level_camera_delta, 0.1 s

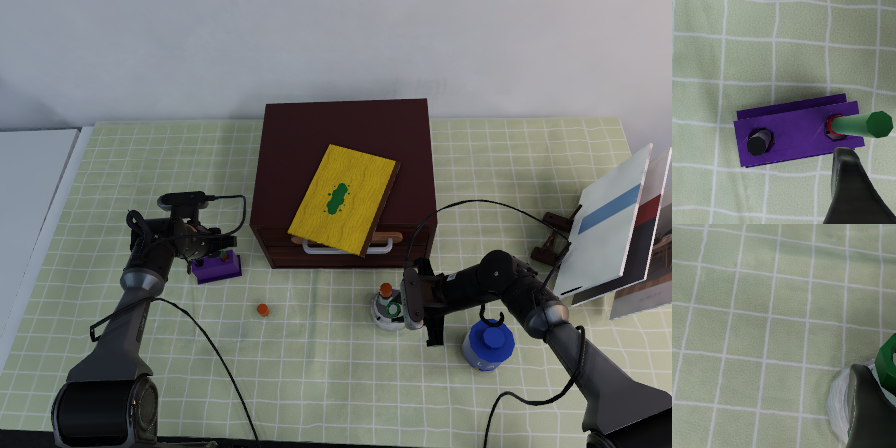R 46 780 251, -63 77 4, -6 -10 99, 24. L -312 790 398, 0 92 40, 100 0 0, 30. Camera 945, -7 88 48, 100 8 0

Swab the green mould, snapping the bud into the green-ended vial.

R500500500500500500476 L500515511501499500499
